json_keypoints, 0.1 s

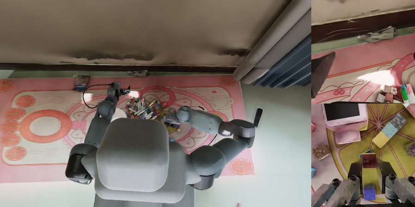R 307 -130 49, -1 25 -97, 100 5 0, 19. L 531 205 229, 79 -14 -60, -17 -99 0, 101. Camera -4 -48 1469, 31 2 -95, 6 -100 0
{"right": {"points": [308.9, -160.2, 164.8, 288.0, -130.7, 48.8, 326.7, -128.7, 48.8]}, "left": {"points": [436.5, 220.9, 300.5, 520.8, 144.7, 228.6, 541.6, 264.4, 228.8]}}

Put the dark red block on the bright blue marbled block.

{"right": {"points": [308.0, -160.3, 157.2, 296.2, -130.0, 41.3, 316.2, -129.0, 41.3]}}
